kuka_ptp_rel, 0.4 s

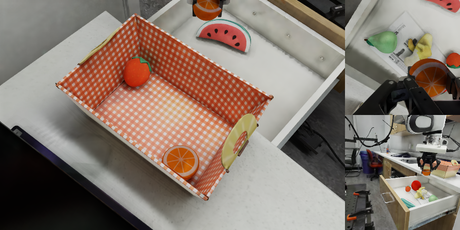R joints -9 11 2 -127 13 141 -62, 559 -50 49, 7 13 -99, -71 71 5, 43. Camera 921 239 519, -32 -32 -89, -74 67 2

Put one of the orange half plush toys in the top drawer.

PTP_REL {A1 -2.53, A2 11.28, A3 1.93, A4 -1.64, A5 7.90, A6 13.29, A7 -6.31}
GRIP(2.1)
